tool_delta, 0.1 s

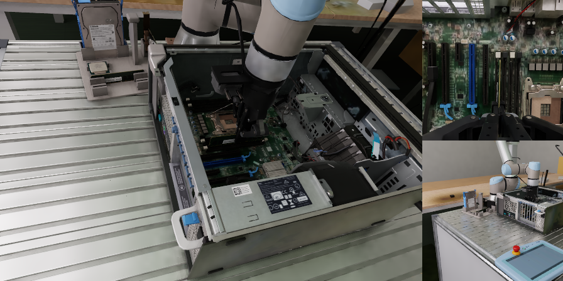R 137 411 378, 1 100 1, -29 0 96, 3. Camera 476, 13 75 65, 98 -17 0

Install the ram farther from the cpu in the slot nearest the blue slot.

R500500505500500500497
